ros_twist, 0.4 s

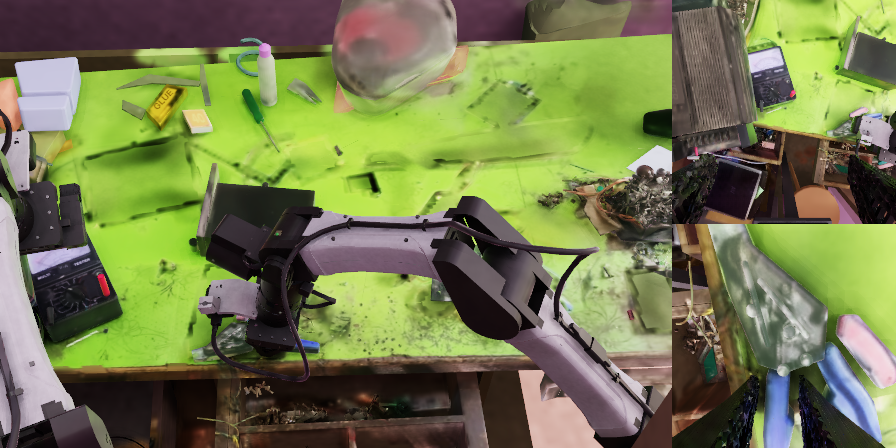R 277 114 14, 5 19 -98, 96 -27 0, 31. L 279 356 314, 47 -1 -88, 1 -100 2, 94. Camera -331 129 1040, 61 -11 -78, -18 -98 0

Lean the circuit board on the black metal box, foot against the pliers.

right_twist: {linear: {x: -0.005, y: 0.000, z: 0.097}, angular: {x: -0.03, y: 0.01, z: -0.16}}
right_gripper: {position: 0.031}
left_twist: {linear: {x: 0.000, y: 0.000, z: 0.000}, angular: {x: 0.00, y: 0.00, z: 0.00}}
left_gripper: {position: 0.094}
